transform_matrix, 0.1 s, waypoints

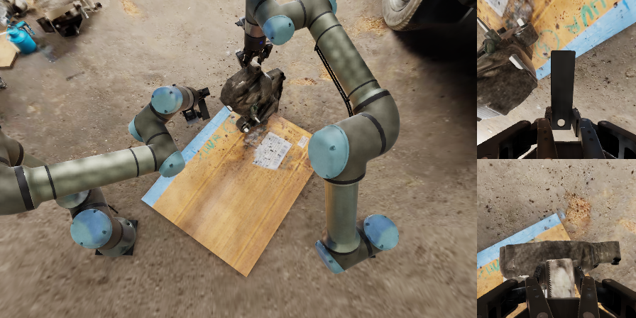R 596 -56 328, 0 -1 -100, 47 -88 0, 49. L 493 152 277, 62 -16 -77, -18 92 -34, 31. Camera -142 3 1117, 41 -1 -91, 1 -100 1
right matrix: 0.884 0.467 -0.004 0.596 0.467 -0.884 -0.006 -0.056 -0.006 0.003 -1.000 0.328; gripper: 0.049
left matrix: -0.761 -0.183 0.623 0.493 -0.351 0.923 -0.157 0.152 -0.546 -0.339 -0.767 0.277; gripper: 0.031

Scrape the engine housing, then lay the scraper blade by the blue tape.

right matrix: 0.939 0.345 0.002 0.578 0.345 -0.939 -0.004 -0.068 0.001 0.004 -1.000 0.330; gripper: 0.012
left matrix: -0.831 -0.108 0.546 0.502 -0.215 0.967 -0.136 0.148 -0.514 -0.230 -0.827 0.268; gripper: 0.001
